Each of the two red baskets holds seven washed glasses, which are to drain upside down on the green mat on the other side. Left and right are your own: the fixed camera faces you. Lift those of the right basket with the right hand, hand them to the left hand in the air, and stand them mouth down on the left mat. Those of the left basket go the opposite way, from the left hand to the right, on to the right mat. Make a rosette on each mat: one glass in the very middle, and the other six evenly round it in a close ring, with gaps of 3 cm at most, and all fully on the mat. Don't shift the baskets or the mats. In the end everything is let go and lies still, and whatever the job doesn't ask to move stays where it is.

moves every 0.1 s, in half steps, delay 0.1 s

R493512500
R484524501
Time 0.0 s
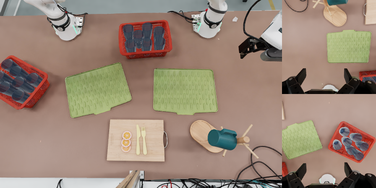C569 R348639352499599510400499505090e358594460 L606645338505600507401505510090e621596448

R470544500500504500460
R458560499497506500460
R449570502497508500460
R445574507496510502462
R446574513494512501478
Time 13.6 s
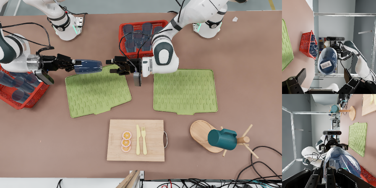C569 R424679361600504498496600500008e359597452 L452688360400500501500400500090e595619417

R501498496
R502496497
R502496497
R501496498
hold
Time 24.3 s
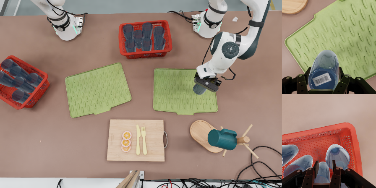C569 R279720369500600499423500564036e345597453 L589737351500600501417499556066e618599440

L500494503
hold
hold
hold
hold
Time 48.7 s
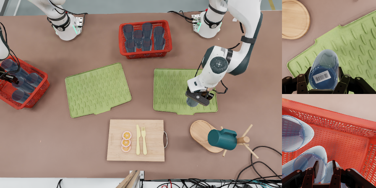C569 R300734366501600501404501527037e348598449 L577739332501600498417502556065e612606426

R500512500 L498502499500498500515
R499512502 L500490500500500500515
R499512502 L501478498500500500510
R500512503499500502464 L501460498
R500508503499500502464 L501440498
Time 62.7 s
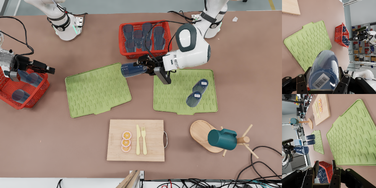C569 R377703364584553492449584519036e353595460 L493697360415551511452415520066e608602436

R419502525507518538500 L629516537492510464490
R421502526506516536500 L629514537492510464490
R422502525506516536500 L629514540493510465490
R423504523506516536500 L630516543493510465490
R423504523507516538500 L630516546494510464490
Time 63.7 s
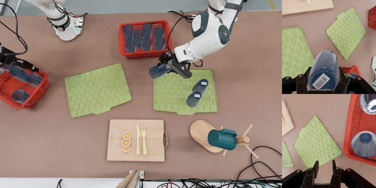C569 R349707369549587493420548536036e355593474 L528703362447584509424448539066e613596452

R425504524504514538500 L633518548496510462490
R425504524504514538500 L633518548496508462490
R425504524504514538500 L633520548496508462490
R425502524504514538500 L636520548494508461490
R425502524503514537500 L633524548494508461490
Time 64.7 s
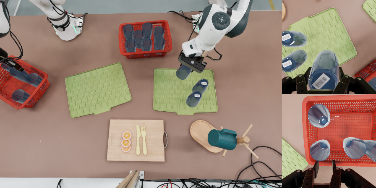C569 R322710375505600501413504549036e357593476 L562712366489599502417490555066e615594463

R427516521497504510500 L594580537497502480490
R430522518498504506500 L584582534499500484490
R443522513 L568568530501498488490
R456528510 L556564529503498492490
R464532506 L548560525505498494490
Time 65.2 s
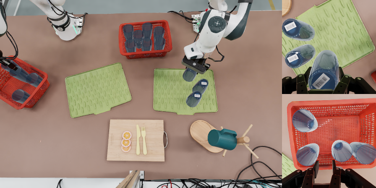C569 R312711378501600501415500552036e357593476 L572723368498600498418499557066e615594462

R469532505 L544556525505498494490
R472532504 L544552525505496494490
R474526505 L541544525505496496490
R478524506 L541540525505496496490
R481522506 L543536526505498494490
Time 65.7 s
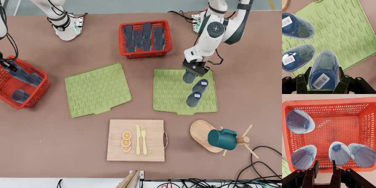C569 R309715378501600501415500552036e355593473 L573730367498600498417499556066e615594457

R482522504 L543534526505498494490
R484524505 L543534526505498494490
R484524505 L542534528504498495490
R484520505 L540528527504498495490
R484514505 L539524528505498494490
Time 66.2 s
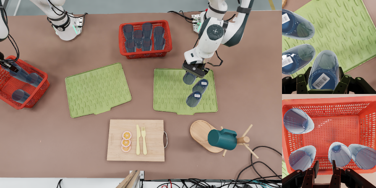C569 R309718378500600501415500552036e355593471 L574733367498600498418499557066e615595454

R484510505 L539518528505498494490
R484510505 L540516527505498494490
R486508505 L538514526505496494490
R489506505 L537514527505496494490
R494504501 L534512525504498495490
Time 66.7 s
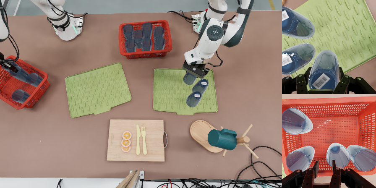C569 R307719379500600500414500552036e355593471 L575735368498600498417500556066e615595453

L523506519
L513498512
L506492505
L504490501
L503490500
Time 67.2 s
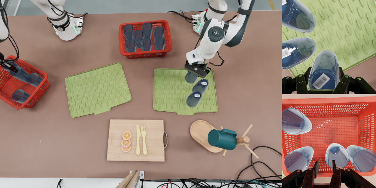C569 R307719379500600500414500551036e354593471 L578737371500600501417500555066e615595454

L504492501
L503496502
hold
hold
hold
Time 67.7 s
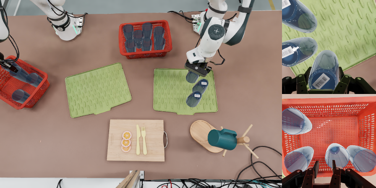C569 R307719379500600500414500551036e354593471 L579736371501600499417501555066e615594456

hold
hold
R501512498 L497508498
R501526498 L495516496
R501542498 L495522496
R502554501 L494528495
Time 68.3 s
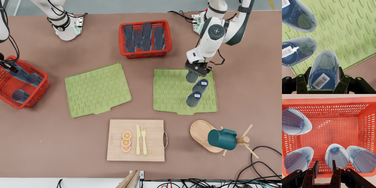C569 R306720378499600500414500551036e354593470 L579736371501600499417501556066e615595456

R503560502 L492530494
R503560502 L490532493
R506556502 L490532490
R506552502 L490530490
R507544500 L490526490
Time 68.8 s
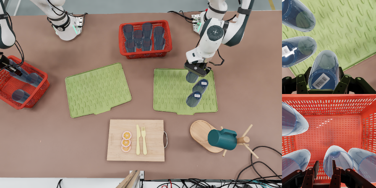C569 R306731378499600501414498551036e352594463 L580738372502600500418501558066e615595454

R509536502 L493522490502494501490
R510522500 L493518490502494501490
R510512500 L491516488500494503490
R510504500 L491514488
R510502500 L491510488
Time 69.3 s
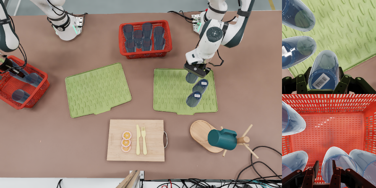C569 R305736379498600501414498551036e350595459 L579740372501600500418501557066e615595452

R510500500 L494504491500498500514
R510500500 L496498495500498500514
R510500500496502495464 L498484499500500500514
R509500502497502498464 L502472501500500500509
R505500504498500499464 L504452505
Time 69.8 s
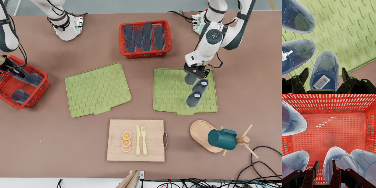C569 R306736378499600501414499551029e350595459 L578741369500600499417500556080e615596450

R503500502498500499479 L506434512
R502498504500500500492 L505408516
R502498504500500500492 L506390519
R502498504500500500492 L503404522
R502484504 L491404526
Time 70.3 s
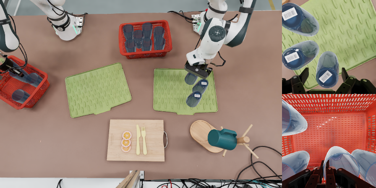C569 R306736378500600500414500551008e351595459 L578729367501600500416501554080e615594456

R502472504 L480406527
R502468504 L478424526503506502500
R502442504 L465428524504504505500
R502416504 L453432523505504511500
R500394503 L446442523507502515510
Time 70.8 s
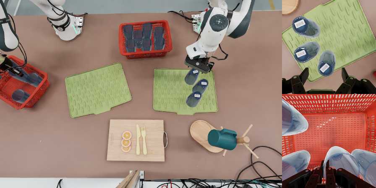C569 R307734378500600500414500551008e351595461 L575718367501600499416502554080e614593464

R499378502 L442448522509502519510
R494382501 L446458523509502519509
R492382501 L446464523509502522500
R488384503 L443470523509500524500
R486386502504500505492 L442476522509500524500
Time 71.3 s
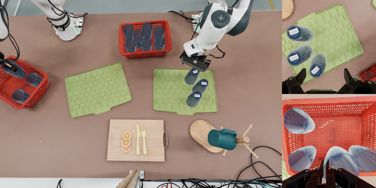C569 R309717378502600498414503551008e355593472 L565711366492600501414493551090e614593465

R490386503504502505492 L436478520511500525500
R496384502504502508492 L430480518512500528500
R498396503504502508492 L434482516512502528500
R517406500504502505492 L426484513512502531500
R535416496505502504492 L419482510512500534500
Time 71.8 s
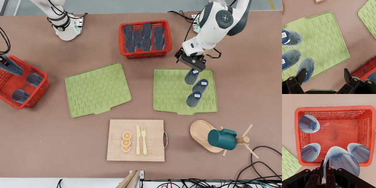C569 R310700378504600498413505550008e358593481 L556708367479598504414479546090e614594464

R558432493502500494492 L410482508513500537500
R573446489498500486492 L405480507513500537500
R582458486495498476492 L404480506512498538500
R584464487494494468492 L402478505512498538500
R583468489492490464492 L402478502510498537500
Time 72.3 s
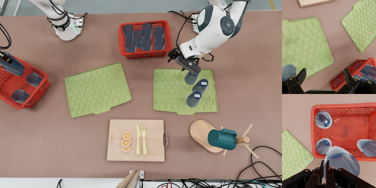C569 R324693375514599496413514547008e359593485 L541705367460591509418460539090e614594459

R581468490491490461492 L403478501509498539500
R581468490491490461492 L402478498507496538500
R581468490491490461492 L404478499507496538500
R584470490491488461492 L404478499507496538500
R584474490490488460492 L403478501506496539500
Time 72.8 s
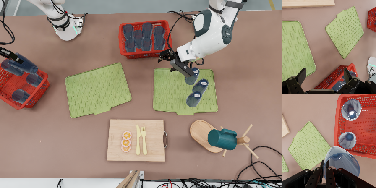C569 R341690373540591491417540539008e357593486 L526703366441580512426441531090e613595452

R585478488490488460492 L401476499506496539500
R585482488491488461492 L401476499506494539500
R584484487491488461492 L401476499504494538500
R583486484492488460492 L402476498504494538500
R582490483492488460492 L402476498506494536500
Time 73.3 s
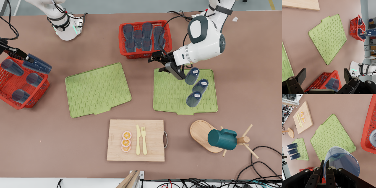C569 R360686371564576487429565528008e355593486 L511700365425565513439424523090e612597446

R581492480494488461492 L401476497506494536500
R581492480494486461492 L402474495504492538500
R583492479494486461492 L402474495504492538500
R583492479492486460492 L404476496503492537500
R583492479492486460492 L404476496503492537500
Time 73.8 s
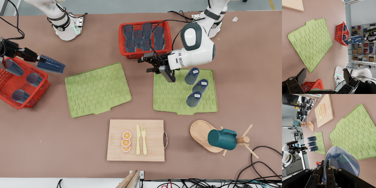C569 R377684368583554487448583518008e353593480 L495697363412547512455412514090e609601437

R583492479492486460492 L402474495503490537500
R583492479492486460492 L402474495506490536500
R583492479492484460492 L404472496506490536500
R584492477492484460492 L404472496504490538500
R582492476492484460492 L404470496504490538500
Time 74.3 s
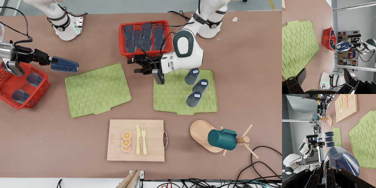C569 R395681366595529491471596508008e354593469 L480694362404527508473404506090e606606429

R583492471492484460492 L402470498504492538500
R584492470495486466492 L404468496504492535500
R580494469496486475492 L409468495502492531500
R562496473497488483492 L428472497499494524500
R554492477500490490492 L438472499497494520500
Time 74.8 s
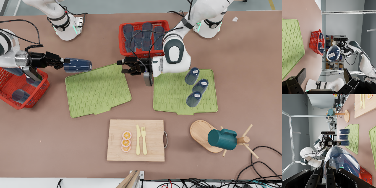C569 R411680364600507495493600501008e356595456 L465692361401510504490400499090e602613420

R545490479499492494492 L447472501495496516500
R541488481501494496492 L452472505495496514500
R537490480 L456472505496496512500
R530494482 L462476507496496509500
R526498482 L465478507496496509500
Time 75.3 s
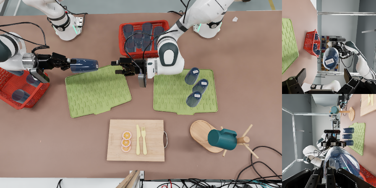C569 R419679363600503497497600500008e358596453 L458690359400504503496400498090e599618416

R524498481 L468480506494496508500
R524498481 L468480506495496506500
R527498480 L468482506495496506500
R526498482 L467482508495496506500
R520498483 L472484507495496504500
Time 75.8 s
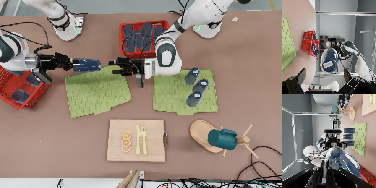C569 R422679362600503497497600499008e359596453 L455689359400502504498400498090e598619415

R515498483 L477486508495494504500
R510498483 L481486509495494504500
R507498483 L483486510495496504500
R507500483 L485486511495496504500
R504502488 L485486511495496504500
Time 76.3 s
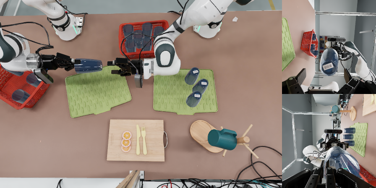C569 R424678362600503498497600499008e359596453 L454689359400501503499400498090e597620415

R500504490 L486488509496496502500
R496502495 L491492508
R494500501 L498494503
R495496504 L503496500
R496494505 L505498496
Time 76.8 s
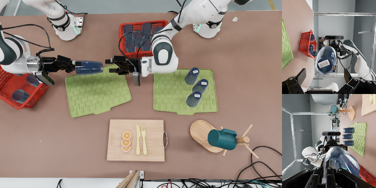C569 R424679359600504498496600501008e360597450 L451688360400500501500400499090e596620416

R500494507 L504498498
R500494507 L506498499
R500494507 L506498499
R501496506 L506498499
R499496504 L504498501
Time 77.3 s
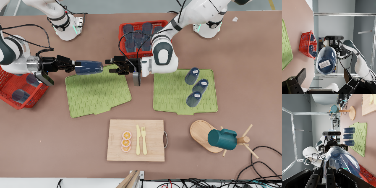C569 R424679360600503499497600501008e360597450 L451687360400500501500400500090e596620416

R499498504 L504498501
R499498504 L503498502
R499498504 L503498502
R499498504 L502498504
R499498504 L502500504
R499498504 L502500504
R499498504 L502502504
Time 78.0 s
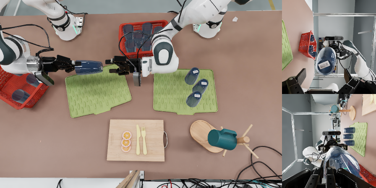C569 R424679360600503499497600501008e360597450 L452687360400500501500400500090e596620416

R499498504 L502502504
R499498504 L502502504
R499498504
R499498504
R499498504
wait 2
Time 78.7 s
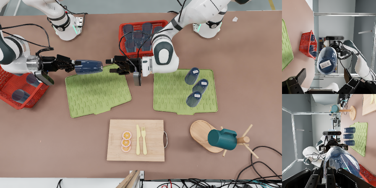C569 R424678360600503499497600501008e360597451 L452687360400500501500400500090e596619416

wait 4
L487498501500502500500
L474498501500504500500
L454498501500508500500
L434498502500510500500
L422504498501510498500
